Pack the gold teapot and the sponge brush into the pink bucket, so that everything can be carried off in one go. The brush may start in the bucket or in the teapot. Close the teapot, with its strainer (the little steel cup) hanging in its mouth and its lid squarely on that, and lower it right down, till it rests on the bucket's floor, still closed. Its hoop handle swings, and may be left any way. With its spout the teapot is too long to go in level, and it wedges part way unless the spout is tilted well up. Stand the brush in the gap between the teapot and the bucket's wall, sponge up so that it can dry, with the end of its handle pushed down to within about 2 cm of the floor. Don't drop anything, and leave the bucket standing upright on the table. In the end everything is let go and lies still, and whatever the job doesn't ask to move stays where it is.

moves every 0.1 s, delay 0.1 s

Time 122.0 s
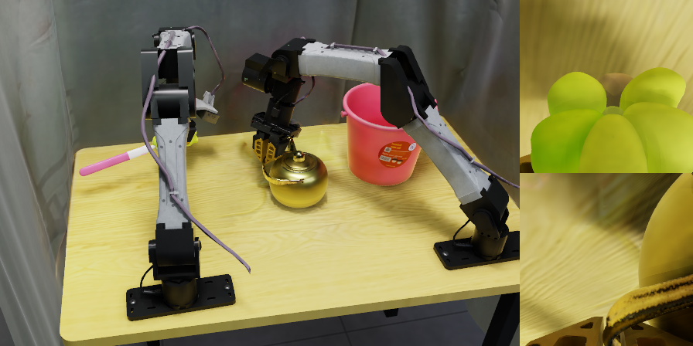C537 R503694513474593474586511451007 L450695532487598487549495413043

R502502501 L500487505504499500490
R502502501 L500488505504500500490
R501501501 L500488505504500500490
R501501501 L500489504503500501490
R501501501 L500492502
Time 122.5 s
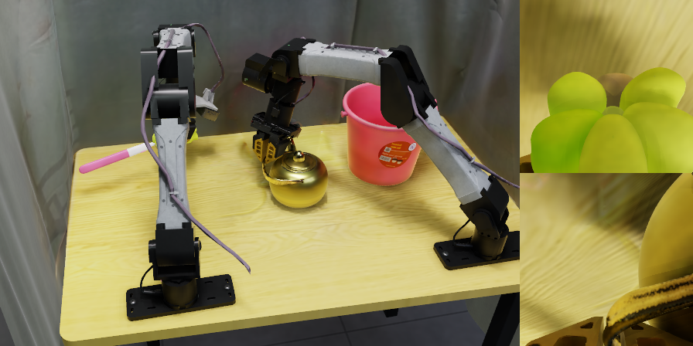C537 R503694513474593475586511451007 L450693533487599489549496413043

R501501501 L499496501
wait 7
R501501501
R501501501
L500502500
R501498501 L503498501502498498490
R501494501 L505494503504498496490
R499486502 L510484506508496492490
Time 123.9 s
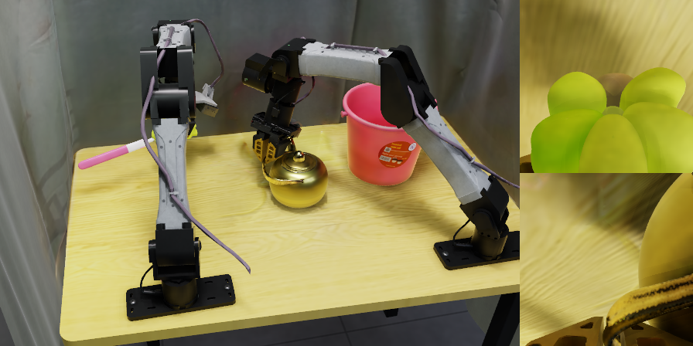C537 R503694513474593475586511451007 L450691534487599490549498413043

R498477501502500502493 L515474509512494489490
R492463501503499507493 L521464513517492485490
R490450500504499511493 L524459515519491483490
R487435496505499516493 L525458516520491481490
R486425491506498519493 L525459516520490480490
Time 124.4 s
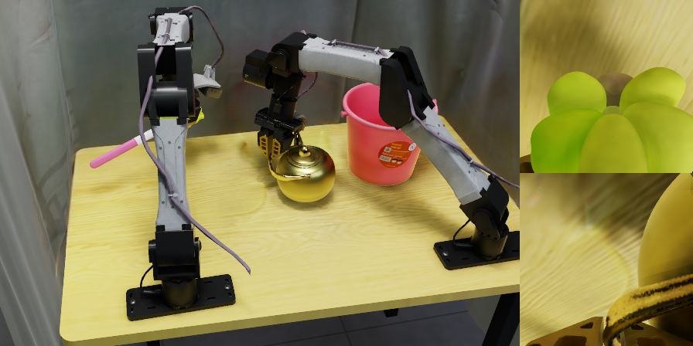C537 R507691514480596479587507451007 L455681537498600505555505416043

R488429490505498518493 L519473511514493485490
R487431490504498518493 L513487504507495489490
R489419487506498519493 L514487504507495488490
R491428488505499517493 L512493504505496490490
R492416484508498520493 L516483505508495487490
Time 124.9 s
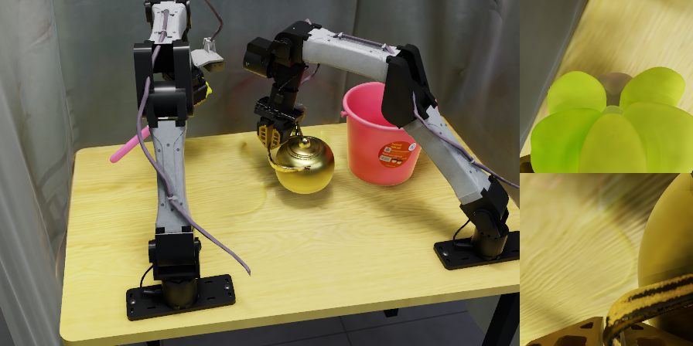C537 R506683514478596482587512452007 L460670542510597524562512422043

R492424486506499519493 L512488502506496489490
R497414483509499520493 L516482505509495486490
R498425485507500518493 L513490502505496489490
R502418481509500518493 L516483504508494486490
R502430483506500516493 L513490502505496489490
